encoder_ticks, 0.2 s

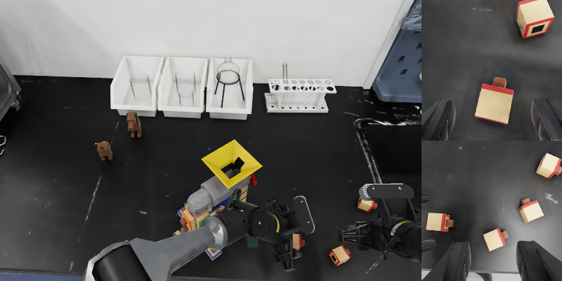R joints 4 67 -52 1 52 -1, 273 -275 183, 50 3 -87, 9 -100 2, 33. L joints -51 126 -92 -32 31 54, 306 -158 53, 18 -59 -79, -98 -17 -9, 60. Camera -1 24 766, 65 3 -76, 5 -100 0
2091,2815,1461,2058,2641,2042,33,1472,3482,1001,1679,2396,2663,60

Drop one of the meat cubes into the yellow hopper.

2091,2815,1461,2058,2641,2042,33,1471,3508,984,1664,2404,2673,60
